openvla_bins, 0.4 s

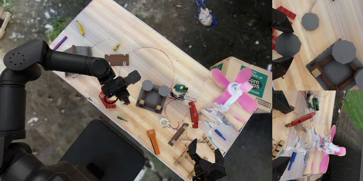R 351 259 820, 32 -60 73, 91 42 -6, 108. L -71 28 904, 1 18 98, 53 83 -16, 63. Camera 985, 0 -18 -98

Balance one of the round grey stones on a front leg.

128 128 128 128 128 128 255 171 141 117 129 131 149 54
